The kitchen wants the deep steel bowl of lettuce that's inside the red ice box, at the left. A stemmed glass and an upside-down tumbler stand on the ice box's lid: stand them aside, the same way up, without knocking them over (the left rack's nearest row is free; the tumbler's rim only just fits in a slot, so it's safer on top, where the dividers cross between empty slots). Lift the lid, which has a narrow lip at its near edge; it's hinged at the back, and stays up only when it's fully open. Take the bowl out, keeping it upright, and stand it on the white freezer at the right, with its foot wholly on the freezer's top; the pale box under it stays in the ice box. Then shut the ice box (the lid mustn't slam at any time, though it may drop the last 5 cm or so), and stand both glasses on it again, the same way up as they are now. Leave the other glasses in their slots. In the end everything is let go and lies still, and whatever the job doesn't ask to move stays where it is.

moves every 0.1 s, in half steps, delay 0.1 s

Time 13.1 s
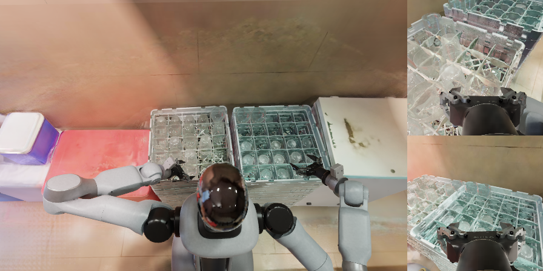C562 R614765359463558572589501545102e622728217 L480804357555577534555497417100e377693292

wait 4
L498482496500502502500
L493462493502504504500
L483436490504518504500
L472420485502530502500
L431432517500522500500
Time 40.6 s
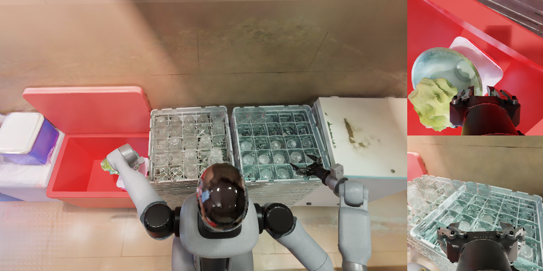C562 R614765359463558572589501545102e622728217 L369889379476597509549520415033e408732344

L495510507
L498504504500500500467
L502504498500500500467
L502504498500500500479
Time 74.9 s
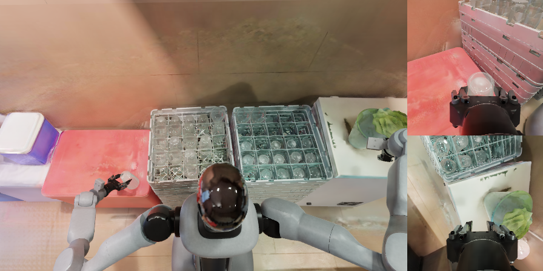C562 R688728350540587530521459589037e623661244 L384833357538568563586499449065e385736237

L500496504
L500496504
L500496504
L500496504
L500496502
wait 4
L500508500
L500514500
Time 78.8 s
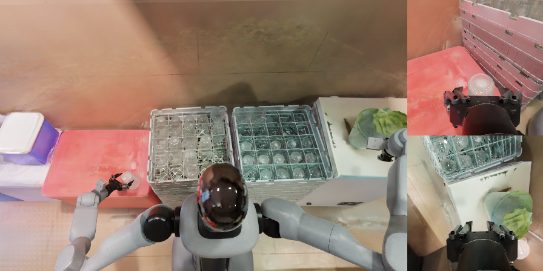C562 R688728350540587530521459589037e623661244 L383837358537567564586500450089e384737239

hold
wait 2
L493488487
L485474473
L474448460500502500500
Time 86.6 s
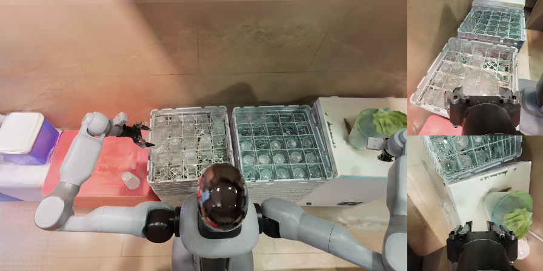C562 R688728350540587530521459589037e623661244 L433755383559578520533500406088e373702279

L373516556502472500490
L372536545500470500490
L375548538500470500490e500504496
L382568525500470500490
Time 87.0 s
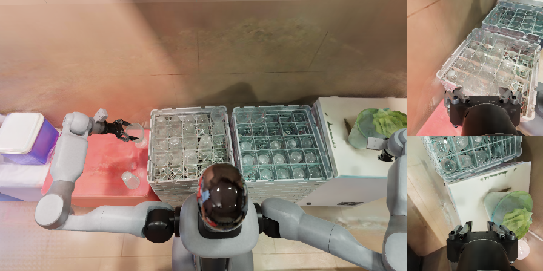C562 R688728350540587530521459589037e623661244 L408760393554578531551500414088e373703279

L389576517502468500490
L400590506502470498490
L408596501500472500490
L411600496500470500490
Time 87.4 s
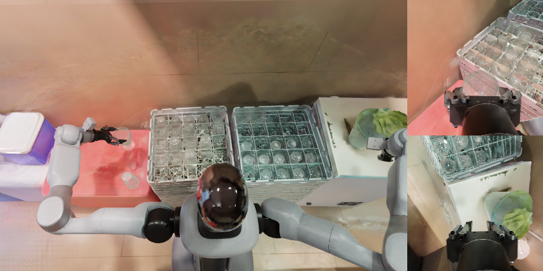C562 R688728350540587530521459589037e623661244 L386778396546578543568500427088e373707277

L413600496500470500490
L413604492500472500490
L411602493500472500490
L411600493500472500490
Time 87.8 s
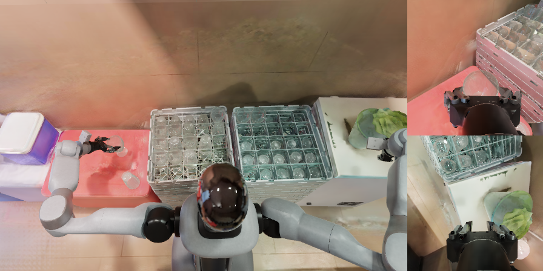C562 R688728350540587530521459589037e623661244 L369799395537577552582499443088e373709279

L409602493498474502490
L427602495498480504490
L446602499498486504490
L472576501500494502490
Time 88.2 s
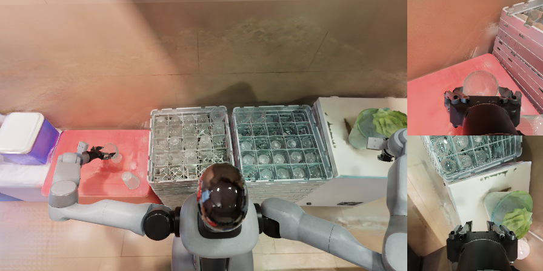C562 R688728350540587530521459589037e623661244 L354821394528578557590499457088e374707291

L486550503
L493520507
L497502506
L495492511
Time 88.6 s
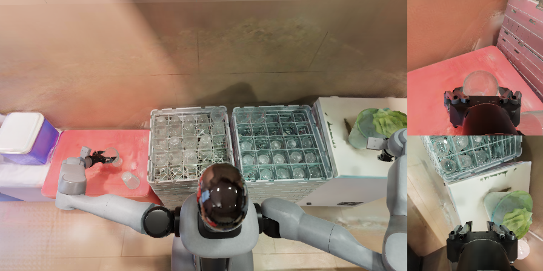C562 R688728350540587530521459589037e623661244 L352831393526578556591499459088e376711300

L499494508
L499494506
L501494506
L501494506
L499496506
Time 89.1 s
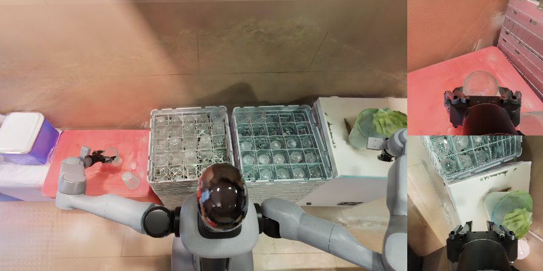C562 R688728350540587530521459589037e623661244 L352831393526578557591500459088e376711300

L498496504
L498496504
L499494506
L498496504
L498496504
L498494504
L497502510
L495512513
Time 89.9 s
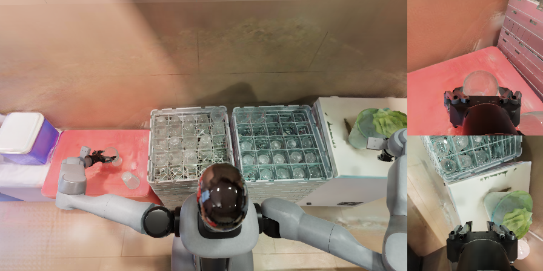C562 R688728350540587530521459589037e623661244 L351831393526578557591499459088e376712300

L495516515
L491512515
L493504513502500502514
L495498509502500502513
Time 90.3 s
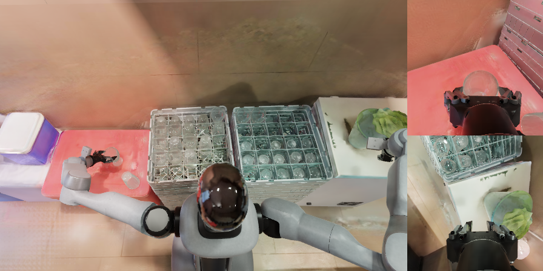C562 R688728350540587530521459589037e623661244 L351835395526578557591499459088e377714304

L499496506502500500512
L498498504
hold
hold
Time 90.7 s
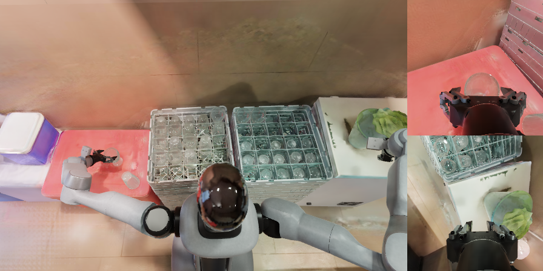C562 R688728350540587530521459589037e623661244 L351834396526578557591500459100e377714305

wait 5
L497490490
L494480480
L484464463
L483454453
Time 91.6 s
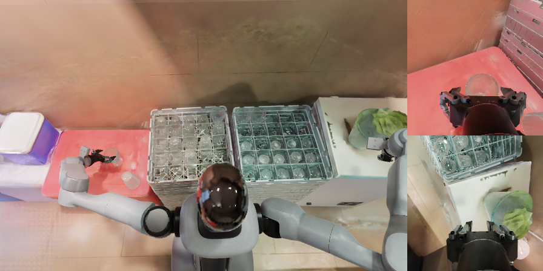C562 R688728350540587530521459589037e623661244 L349831394526578557591500458100e376713300

L479436446
L480426438
L481428446
L488438455
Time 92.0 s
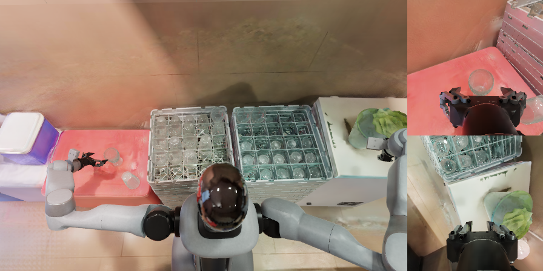C562 R688728350540587530521459589037e623661244 L344817382525579556591500458100e373711281

L491452473
L494464484
L499480494
L500492500
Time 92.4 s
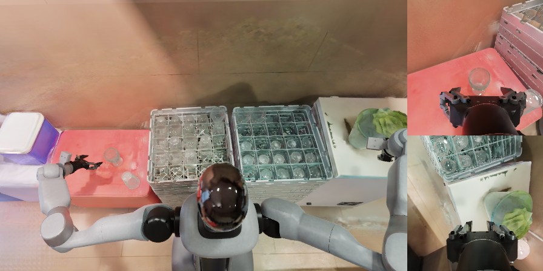C562 R688728350540587530521459589037e623661244 L342809376526578557591500459100e374720265

hold
hold
hold
hold
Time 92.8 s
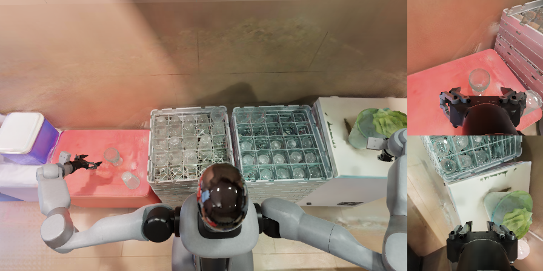C562 R688728350540587530521459589037e623661244 L342808376526578557591500459100e374720264

hold
hold
hold
hold
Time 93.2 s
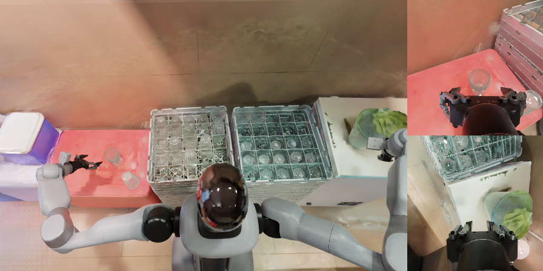C562 R688728350540587530521459589037e623661244 L342808376526578557591500459100e374721264

hold
hold
hold
hold
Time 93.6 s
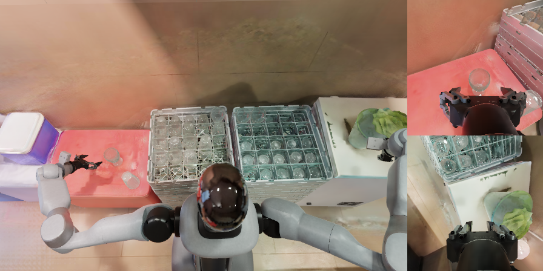C562 R688728350540587530521459589037e623661244 L342808376526578557591500459100e374721264

done
